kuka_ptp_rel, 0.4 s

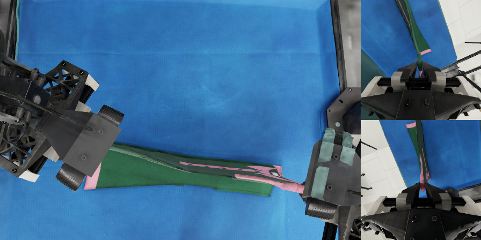R joints 39 -15 6 -16 88 56, -154 -190 318, 10 32 -94, 95 -30 0, 11. L joints -10 -14 4 -5 88 19, -76 153 317, -12 -19 -97, -87 50 1, 12. Camera -156 13 792, 22 -3 -98, 1 -100 3

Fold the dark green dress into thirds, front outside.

R: PTP_REL {A1 -1.37, A2 4.56, A3 -17.20, A4 0.60, A5 8.13, A6 -13.55}
R: GRIP(0.0)
L: PTP_REL {A1 -16.52, A2 2.78, A3 -15.34, A4 9.25, A5 10.20, A6 -30.06}
L: GRIP(0.0)
